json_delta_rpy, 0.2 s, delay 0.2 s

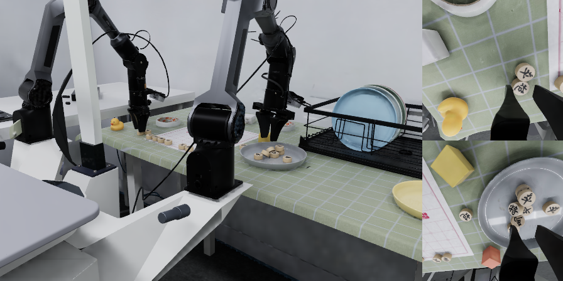R 352 -244 68, -13 7 -99, -35 -94 -2, 33. L 314 222 28, 0 0 -100, -42 -91 0, 33. Camera -567 -676 372, 79 54 -30, 57 -82 0

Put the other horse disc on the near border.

{"right": {"position": {"x": -1.0, "y": 0.1, "z": -4.5}, "rotation": {"roll": -0.1, "pitch": -0.2, "yaw": -0.1}, "grip": 0.32}, "left": {"grip": 0.32}}
